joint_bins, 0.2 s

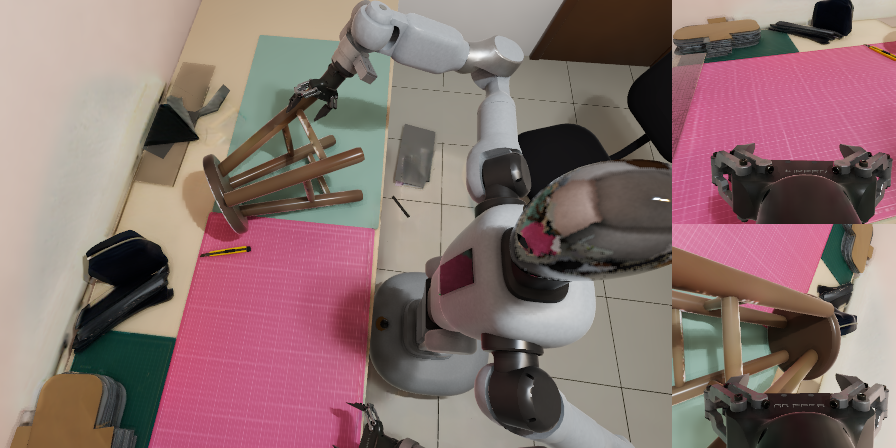R joints -108 3 92 101 10 20 -69, 485 -423 385, 60 34 -72, 63 35 69, 102. L joints 129 -72 -74 -137 -28 30 30, 299 341 137, 79 -20 -57, -25 -97 0, 102. Camera 321 207 1176, 4 -38 -93, -99 -11 0

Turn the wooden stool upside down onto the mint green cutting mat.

130 152 132 137 122 141 127 255 128 128 128 128 128 128 128 255
